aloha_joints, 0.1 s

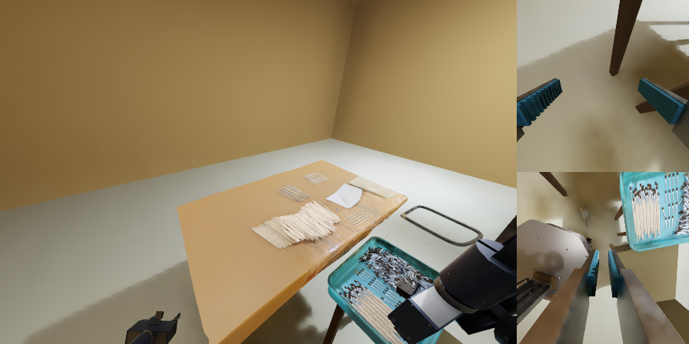R joints 165 -78 50 130 101 -136 -87, 328 -312 80, 12 5 -99, 34 -94 0, 11. L joints -100 -104 68 -36 40 -6 -13, 578 415 -420, 74 -1 -67, -2 -100 -1, 92. Torso joints 379. Base. Camera 141 -1 541, 90 0 -44, 0 -100 0
[-1.741, -1.814, 1.185, -0.621, 0.694, -0.102, -0.228, 1.00, 2.885, -1.368, 0.878, 2.266, 1.764, -2.367, -1.520, 0.12, 0.379, 0.000, 0.000, 0.000]

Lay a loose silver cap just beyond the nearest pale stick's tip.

[-1.741, -1.814, 1.186, -0.622, 0.694, -0.102, -0.229, 1.00, 2.885, -1.368, 0.878, 2.266, 1.764, -2.367, -1.520, 0.12, 0.379, 0.006, -0.008, 0.013]
